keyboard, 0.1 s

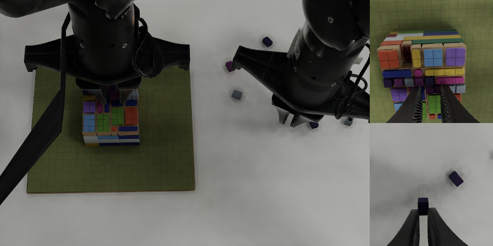R 152 634 300, -2 100 0, 91 2 -41, 6. L -54 612 315, 1 100 -2, 100 0 3, 14. Camera 680, 4 91 41, 100 -4 0

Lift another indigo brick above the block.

R> x5 L> a4 r1 s2 x1
